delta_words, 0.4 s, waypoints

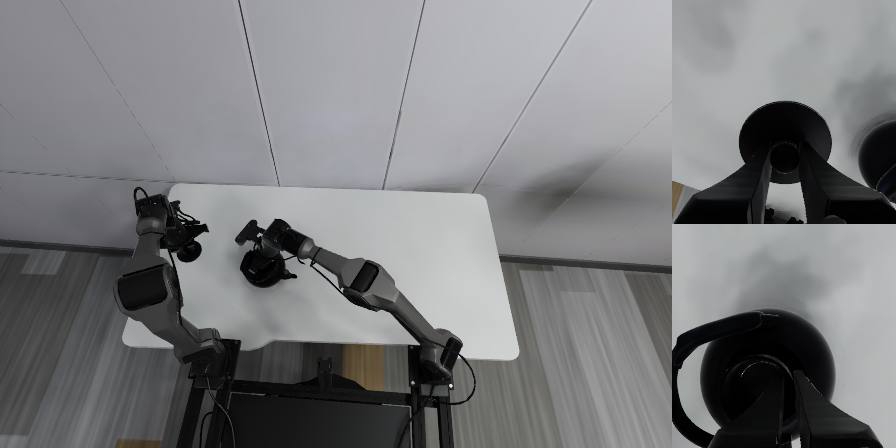R -205 988 457, -30 94 17, 50 0 86, 7. L -422 928 446, -1 100 0, 92 1 40, 21. Camera 1092, 1 87 50, 100 -2 0

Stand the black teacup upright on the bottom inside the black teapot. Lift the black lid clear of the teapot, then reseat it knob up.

R left 13 down 41 near 2 tipnear 1 tipright 2 close 7 L right 0 close 16
